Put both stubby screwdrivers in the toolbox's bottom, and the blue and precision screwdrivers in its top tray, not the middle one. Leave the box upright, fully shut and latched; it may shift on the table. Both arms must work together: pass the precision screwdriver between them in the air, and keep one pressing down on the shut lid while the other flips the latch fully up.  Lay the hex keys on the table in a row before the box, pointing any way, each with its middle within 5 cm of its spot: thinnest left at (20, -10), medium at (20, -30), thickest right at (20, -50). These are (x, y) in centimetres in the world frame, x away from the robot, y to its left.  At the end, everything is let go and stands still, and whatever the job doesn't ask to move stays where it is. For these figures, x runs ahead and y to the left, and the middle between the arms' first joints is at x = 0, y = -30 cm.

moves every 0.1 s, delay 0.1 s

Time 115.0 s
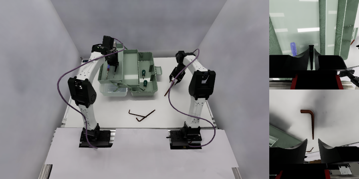C559 R576694382501600501581500442040 L466660403517580557598483495017

L499498500
L499498499
L499498499
L499498499
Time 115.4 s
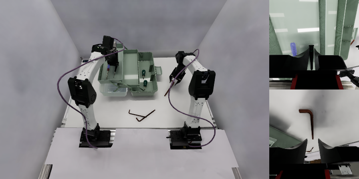C559 R576694381501600500581499441040 L466660403517580557598483495017

L499498499
hold
hold
hold
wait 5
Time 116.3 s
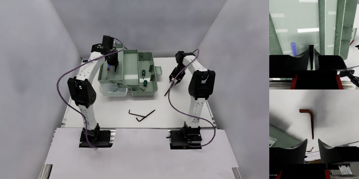C559 R576694381501600500581499441040 L466660403517580558598482495017

hold
R500515500 L500501500499500501515
R499529501 L500501500499500501515
R499539500 L500496498499500501513
R498545498499501500500 L499490497
